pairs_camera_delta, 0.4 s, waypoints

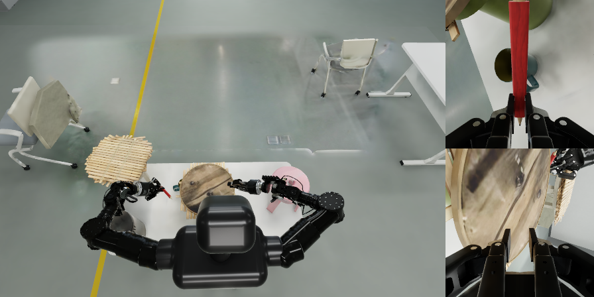R 43 193 1168, -84 1 54, -48 -48 -73, 24. L -349 233 1259, 54 16 83, -39 92 8, 13. Camera 1431, 2 -52 -85

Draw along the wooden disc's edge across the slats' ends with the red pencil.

R: position x=+8 y=-3 z=+4 rotation rx=-0.3 ry=-2.1 rz=+2.8 grip=+7 | L: position x=-4 y=+19 z=+23 rotation rx=+1.8 ry=-1.4 rz=+17.7 grip=-13
